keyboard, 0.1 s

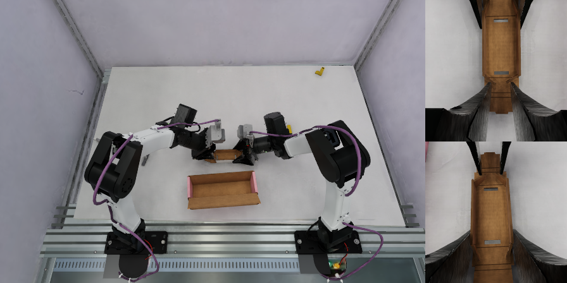R 47 928 474, -94 35 0, -1 0 100, 45. L -35 911 472, 75 66 3, 4 0 -100, 22. Camera 946, -3 87 50, 100 4 0

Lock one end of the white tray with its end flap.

R> x11 L> d1 x8
